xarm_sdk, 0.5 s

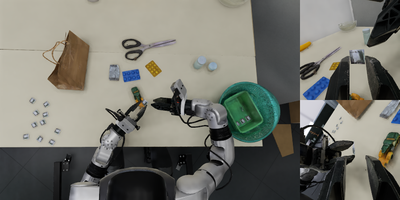R 274 -60 132, 16 92 -35, 62 -37 -69, 21. L 268 -15 117, 75 -66 5, -64 -74 -22, 18. Camera 163 4 855, 17 -6 -98, 0 -100 6
right.set_servo_cartesian([274.4, -60.0, 132.0, -117.0, -38.8, 8.2])
right.set_gripper_position(223)
left.set_servo_cartesian([268.3, -14.5, 117.2, -77.5, -77.2, -143.8])
left.set_gripper_position(184)

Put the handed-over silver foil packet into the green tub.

right.set_servo_cartesian([274.1, -40.5, 129.8, -116.2, -39.2, 8.5])
right.set_gripper_position(192)
left.set_servo_cartesian([265.6, -19.0, 123.8, -71.3, -76.9, -150.5])
left.set_gripper_position(110)
